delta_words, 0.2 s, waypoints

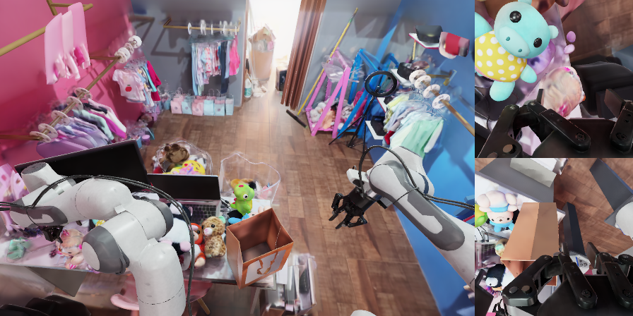R 381 788 454, -43 88 -20, 41 0 -91, 32. L -661 936 474, -3 99 -16, -33 -17 -93, 87. Camera 1163, 2 71 70, 100 -2 0

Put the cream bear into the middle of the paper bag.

R right 0 close 1 L left 15 down 6 away 11 cw 2 tipleft 1 open 1
